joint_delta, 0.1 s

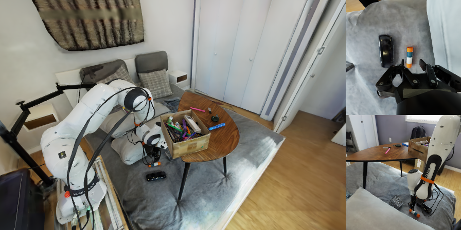R joints 9 54 7 -122 2 164 23, 431 141 -374, -20 4 -98, 18 98 0, 52. Camera 135 -536 575, 47 66 -58, 81 -58 0

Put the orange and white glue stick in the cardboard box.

R510603494581497516493501
